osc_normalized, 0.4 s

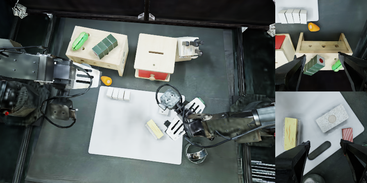R -18 -130 74, 22 25 -94, 77 -64 1, 56. L 69 174 213, 26 -1 -97, 5 100 0, 61. Camera -104 -3 728, 25 2 -97, 8 -100 0

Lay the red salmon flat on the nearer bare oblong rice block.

[0.170, -0.198, -0.014, 0.002, 0.012, 0.123, -0.83, 0.002, 0.002, -0.005, 0.000, 0.000, 0.000, -1.00]
